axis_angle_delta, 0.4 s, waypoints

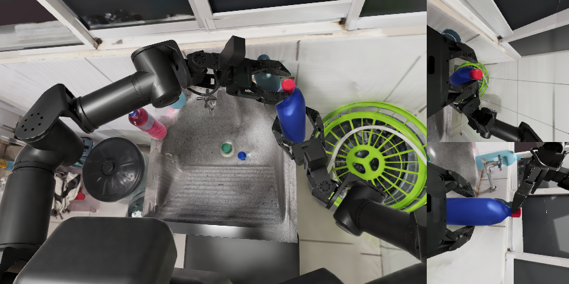R 476 -225 119, 94 33 -9, 34 -94 3, 76. L 498 -220 237, 4 -87 -48, -100 -5 0, 51. Camera 150 -200 948, 26 23 -94, 6 -97 -22

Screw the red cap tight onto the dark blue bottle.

right position: -0.1 0.2 0.0; rotation: 0.48 -0.08 0.87 0.3; gripper: 6.1
left position: -0.8 -0.2 0.9; rotation: -0.03 0.00 1.00 40.7; gripper: 5.1
